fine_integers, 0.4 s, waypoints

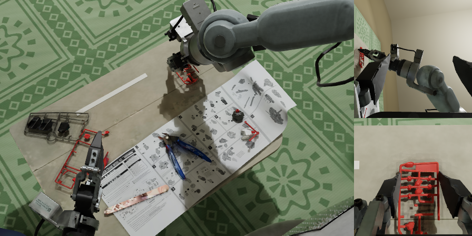R 590 -145 19, 50 2 -87, 5 -100 0, 45. L 395 129 228, 76 -65 7, -15 -6 99, 75. Camera 52 183 950, 39 -23 -89, -51 -86 0
58981,-14542,1948,-30236,-716,-8108,4488,39452,12888,22838,14509,5464,8089,7514

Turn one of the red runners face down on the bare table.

58918,-14326,1556,-30209,-740,-8101,0,39561,12780,23059,14495,5413,8113,7572
